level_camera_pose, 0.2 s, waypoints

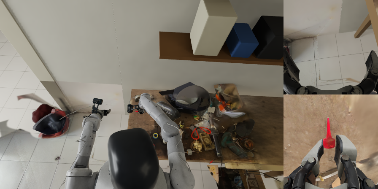R 20 1262 685, -17 97 17, -3 -18 98, 19. L -280 1145 642, 10 57 82, 99 4 -14, 126. Camera 1294, 2 83 56, 100 -3 0
R505815421483597517497482598019 L430786411510557582599504486126

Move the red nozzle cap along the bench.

R505812421482597518513485598000
